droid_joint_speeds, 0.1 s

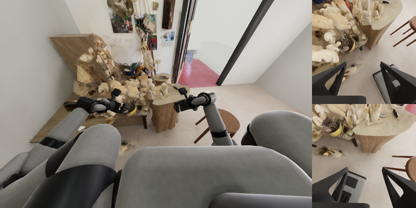R joints 6 19 -7 -140 38 90 19, 486 -120 248, 55 21 -81, 34 -94 0, 89. L joints 20 65 27 -135 55 56 -14, 488 301 249, 61 -28 -74, -42 -91 -1, 89. Torso joints 630. Base. Camera 63 60 709, 70 -1 -72, -1 -100 0

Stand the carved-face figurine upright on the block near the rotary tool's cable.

[0.00, 0.00, 0.00, 0.00, 0.00, 0.00, 0.00, 0.01, 0.00, 0.00, 0.00, 0.00, 0.00, 0.00, 0.00, 0.01, 0.000, 0.047, -0.017, 0.01]
